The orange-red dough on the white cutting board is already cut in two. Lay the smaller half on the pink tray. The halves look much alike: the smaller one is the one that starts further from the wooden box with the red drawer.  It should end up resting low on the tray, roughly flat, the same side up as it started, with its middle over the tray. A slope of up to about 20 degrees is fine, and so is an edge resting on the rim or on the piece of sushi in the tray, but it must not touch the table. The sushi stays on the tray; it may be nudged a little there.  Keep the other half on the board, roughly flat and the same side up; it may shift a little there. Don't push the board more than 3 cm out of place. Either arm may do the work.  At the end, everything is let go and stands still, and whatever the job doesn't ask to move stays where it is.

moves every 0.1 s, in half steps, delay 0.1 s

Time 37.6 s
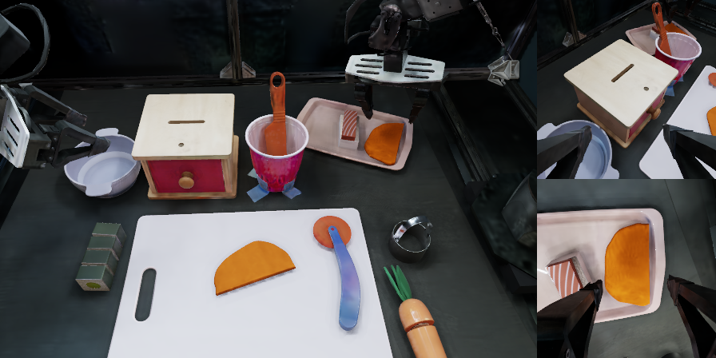C550 R557620389520598508591484462063 L444591349564557552434506575064

done
